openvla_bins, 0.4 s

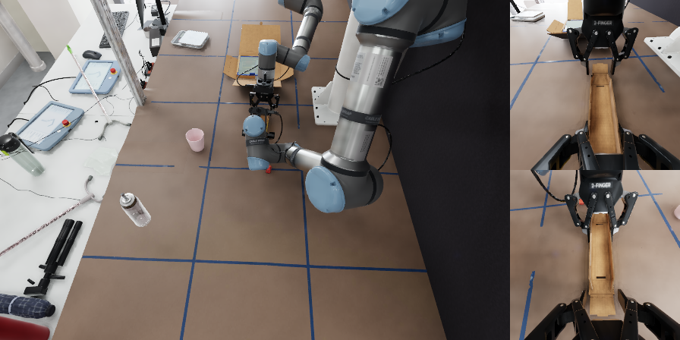R 41 -271 1399, -4 81 58, -99 -11 8, 66. L 22 -153 1333, 9 0 100, 99 11 -9, 55. Camera 1020, -1 -57 -82

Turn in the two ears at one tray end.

128 131 127 128 128 128 193 128 128 128 128 128 128 41
